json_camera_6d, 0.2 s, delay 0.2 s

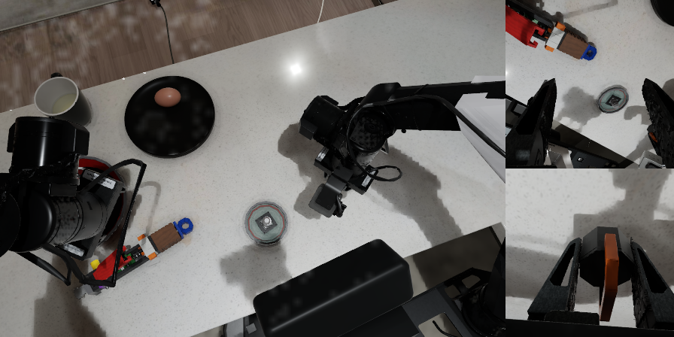R 168 22 686, 2 36 93, -82 -53 22, 36. L -206 64 502, -1 10 100, 38 -92 9, 66. Camera 718, 0 -32 -95
{"right": {"position": [0.168, 0.022, 0.686], "rotation": [-0.578, 0.764, -0.286, -0.816, -0.534, 0.222], "gripper": 0.036}, "left": {"position": [-0.206, 0.064, 0.502], "rotation": [-0.927, -0.375, 0.026, 0.376, -0.922, 0.094], "gripper": 0.066}}

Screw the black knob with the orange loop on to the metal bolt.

{"right": {"position": [0.131, 0.041, 0.677], "rotation": [-0.299, 0.895, -0.331, -0.954, -0.270, 0.131], "gripper": 0.000}, "left": {"position": [-0.206, 0.064, 0.502], "rotation": [-0.927, -0.375, 0.025, 0.376, -0.922, 0.094], "gripper": 0.066}}
